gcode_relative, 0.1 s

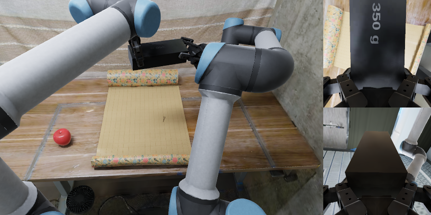R 540 -126 443, -28 90 34, -95 -22 -20, 74. L 506 23 434, 22 -11 -97, -95 -23 -19, 74. Camera -203 -12 817, 74 -5 -67, -7 -100 0

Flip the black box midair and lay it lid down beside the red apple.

T1 G91 G1 X-2.7 Y-0.4 Z-1.4 A1.3 B-3.5 C-1.8 S51.0
T2 G91 G1 X2.0 Y0.3 Z0.7 A1.3 B-3.6 C-1.8 S50.6
